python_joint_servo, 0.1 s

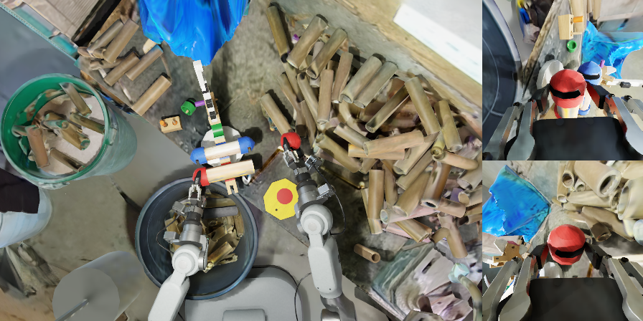R joints -49 74 20 95 76 -24 34, 671 -182 164, 86 18 -48, -23 -71 -67, 67. L joints 65 -71 -8 -110 -111 -24 -32, 556 137 130, 88 -14 -45, 46 10 88, 67. Camera 518 -3 1321, 8 0 -100, -2 -100 0
right.servo_j([-0.856, 1.288, 0.346, 1.666, 1.318, -0.427, 0.600])
right.gripper.move(0.067)
left.servo_j([1.134, -1.233, -0.147, -1.921, -1.942, -0.417, -0.562])
left.gripper.move(0.067)

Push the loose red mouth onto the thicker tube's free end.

right.servo_j([-0.862, 1.292, 0.354, 1.661, 1.364, -0.438, 0.604])
right.gripper.move(0.026)
left.gripper.move(0.026)
